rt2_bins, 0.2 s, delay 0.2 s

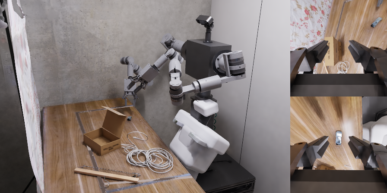R 455 -223 97, 10 24 -97, -92 39 0, 50. L 519 43 317, 64 -28 -72, -77 -27 -58, 52. Camera 1024 1677 891, -32 -88 -34, -94 34 0

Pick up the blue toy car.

0 131 133 109 127 128 124 95 128 128 128 128 128 128 76
